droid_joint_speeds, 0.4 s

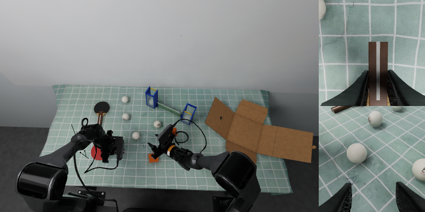R joints 48 107 -38 -3 -33 3, 281 29 68, 51 65 -56, 78 -63 -1, 50. L joints -8 93 -42 -18 47 91, 227 213 60, -1 -22 -98, -100 -2 2, 22. Camera -7 -4 911, 50 1 -87, 3 -100 0

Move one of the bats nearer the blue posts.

[0.00, -0.01, -0.03, -0.21, 0.05, 0.10, 0.50, -0.14, 0.03, 0.03, -0.08, 0.02, 0.44, 1.00]
